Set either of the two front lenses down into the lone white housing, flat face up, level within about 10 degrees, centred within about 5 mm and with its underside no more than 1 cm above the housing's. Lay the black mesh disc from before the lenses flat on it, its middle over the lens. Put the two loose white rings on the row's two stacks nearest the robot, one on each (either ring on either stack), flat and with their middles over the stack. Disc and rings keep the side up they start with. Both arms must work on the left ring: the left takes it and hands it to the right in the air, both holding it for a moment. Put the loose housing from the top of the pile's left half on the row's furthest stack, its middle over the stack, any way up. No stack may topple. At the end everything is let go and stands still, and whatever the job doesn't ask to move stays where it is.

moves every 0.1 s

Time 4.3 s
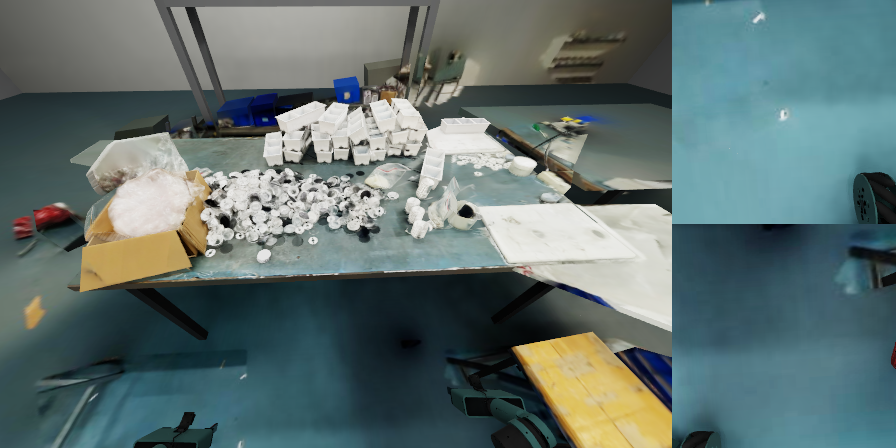C546 R603718273501594533600500498086e609625180 L399722253500595531600500498087e393619165 E500546

R500500500500500500466 L500500500500500500460
R499500498499500500467 L497499502500500501460
R499500498499500500481e511498502 L497499501500500501473
R500501499500500500495e511498501 L498499501500501500491
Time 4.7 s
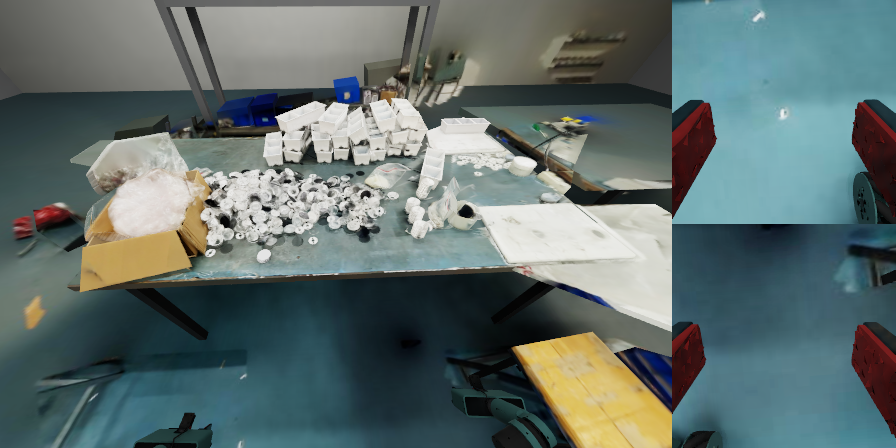C546 R603718273501594533600500497055e611624180 L399722253500595531600500498049e393619165 E500546

L498499501500501500495
L498499502
hold
hold
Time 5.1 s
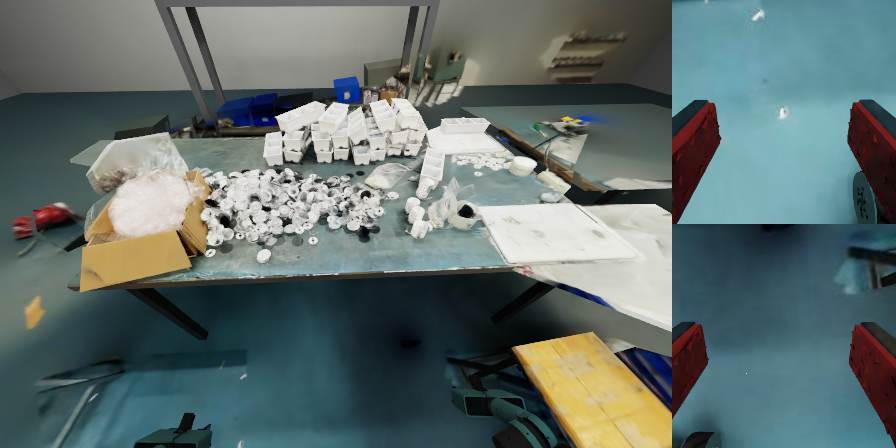C546 R603718273501594533600500497053e611624180 L399722252500595531600500498047e392619165 E500546

L495499500500499501500e498500500
L481497500499498502500e491499501
L462494500497496504500e480498504
L444489501496494506500e470496507
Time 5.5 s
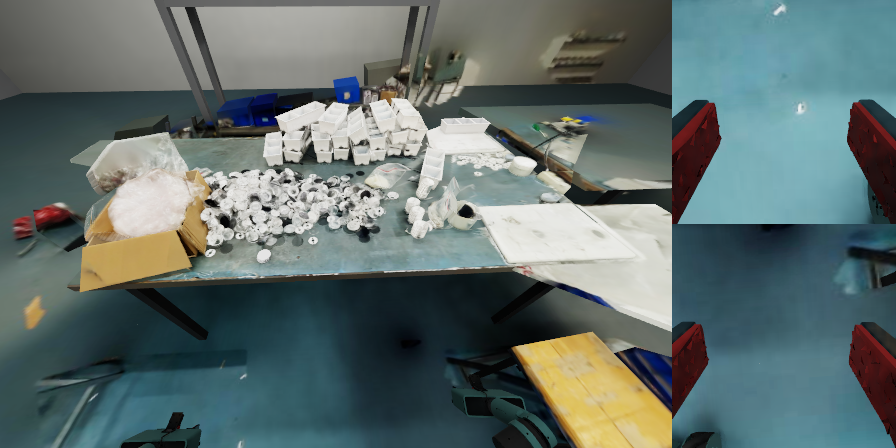C546 R603718273501594533600500497053e611624180 L387720252495596528600505502047e386618166 E500546

L431481504495493507500e461494510
L422471507495492508500e454490514
L415460512495491509500e449486517
L414449517496490510500e445481522
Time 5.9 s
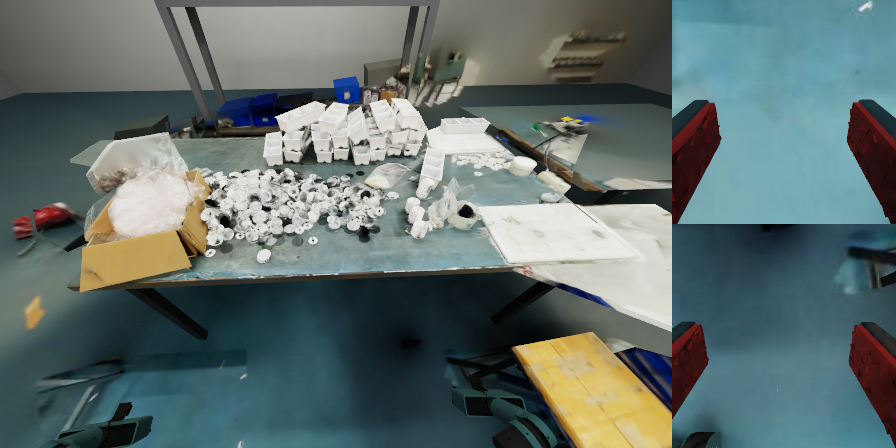C546 R603718273501594533600500497053e611624180 L353706256480596518597518515047e367613172 E500546

L417436521497490510500e443475525
L426425525498491510500e445469528
L433415528498492511500e446463532
L445407530499494510500e449457535
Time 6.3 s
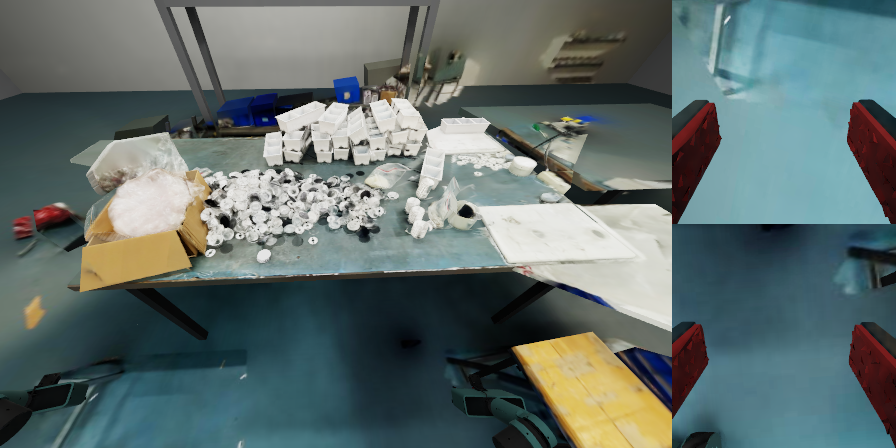C546 R603718273501594533600500497053e611624180 L322673266463592511590533527047e344600185 E500546

L459402529500495509500e455453535
L471400525499497510500e460448536
L483400521499499511500e467445536
L493403518499500512500e474444535
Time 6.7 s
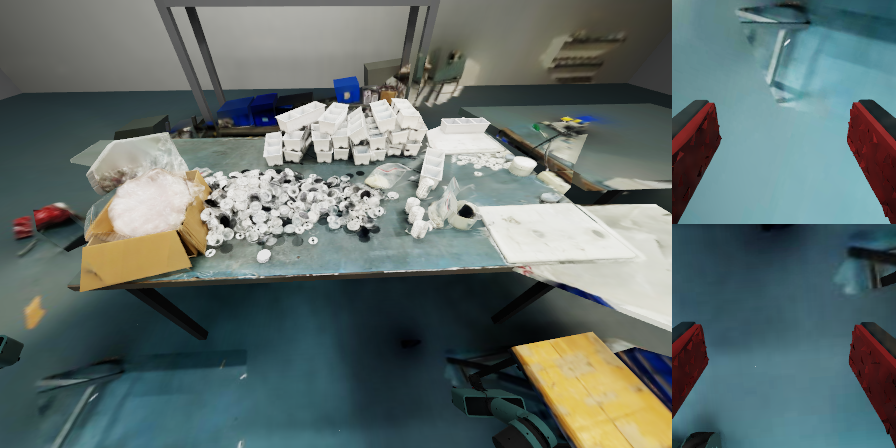C546 R603718273501594533600500497053e611624180 L311631276449586507583546531047e328578200 E500546

L501409512499501511500e481445533
L506417507499502511500e487448529
L509425503498502512500e492450527
L511434500498502511500e496455524
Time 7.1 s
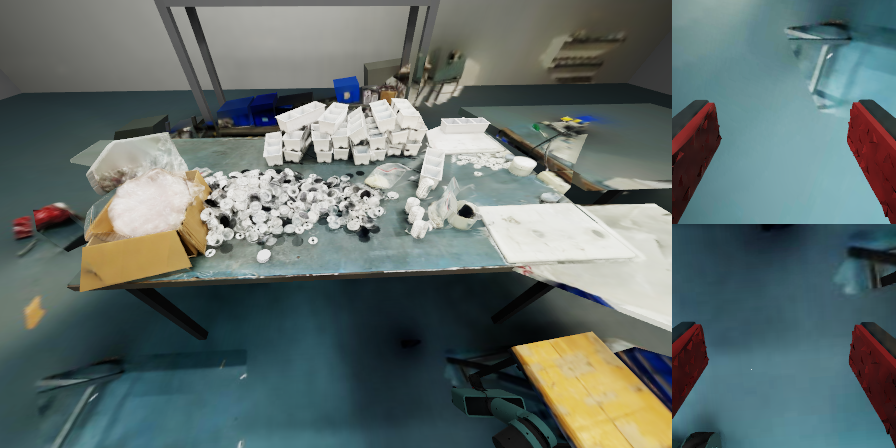C546 R603718273501594533600500497053e611624180 L313596278436577507575560528047e322557212 E500546

L511444498498502510500e499461520
L510456497498502509500e501469515
L508469497498502507500e501478511
L505484498499501504500e501488506
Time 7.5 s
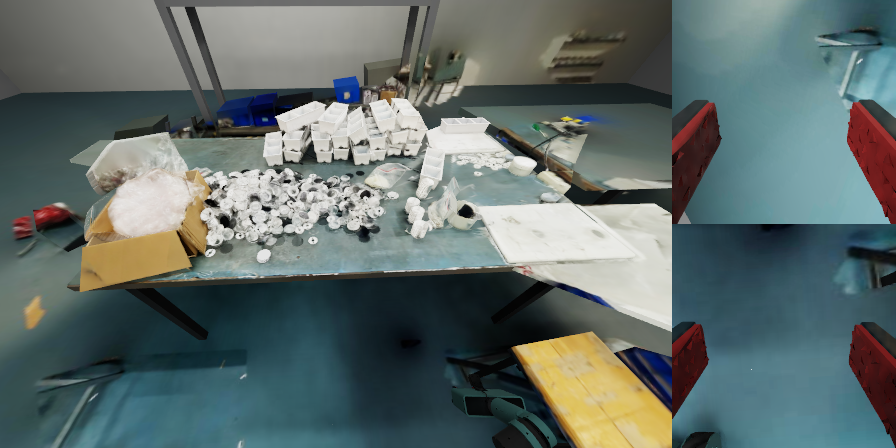C547 R603718273501594533600500497053e611624180 L317579277428569507568569525047e322545218 E500546

L502494500e500495502
hold
hold
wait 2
R504497502501500500500e504499499
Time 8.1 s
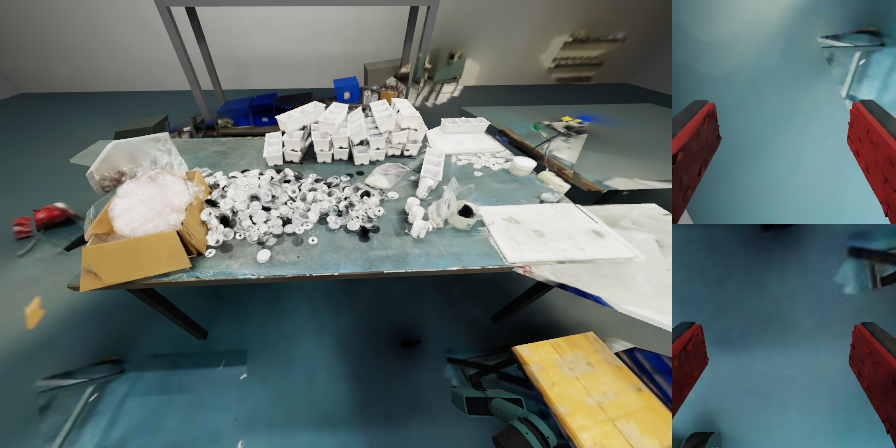C546 R604717273501594533600500497053e613624180 L317578277427568507567569525047e322544219 E500546

R516491506505502500500e512496494
R530481510509504500500e523491488
R541469514513505501500e534484483
R547455518517505503500e544477480
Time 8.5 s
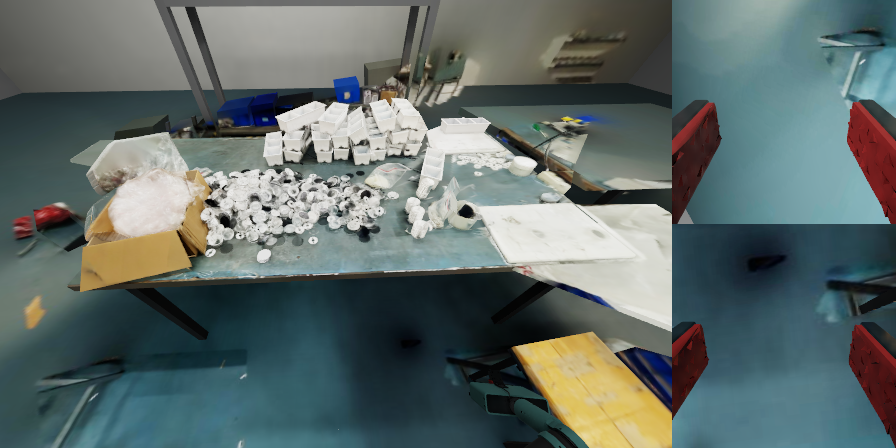C547 R617707278502588548600503491053e624618175 L317578277427568507567569525047e322544219 E500546

R545441520519503504500e550469478
R537427522520500506500e554461480
R521415522521497509500e556453482
R501407518520492512500e555445487
